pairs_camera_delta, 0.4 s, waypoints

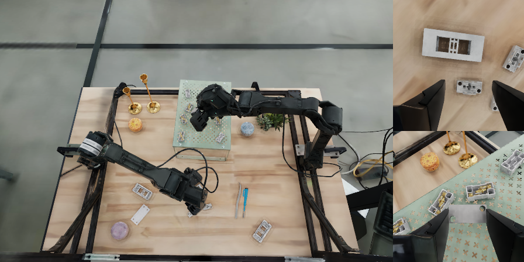R 2 -78 940, -65 0 76, 57 -66 49, 35. L -29 244 936, 24 33 91, 65 65 -40, 47. Camera 1022, -1 -42 -91

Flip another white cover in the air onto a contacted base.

R: position x=-2 y=-10 z=+8 rotation rx=+4.8 ry=+0.5 rz=-2.2 grip=-35 | L: position x=-2 y=+11 z=+6 rotation rx=-1.3 ry=-4.0 rz=+4.2 grip=+1
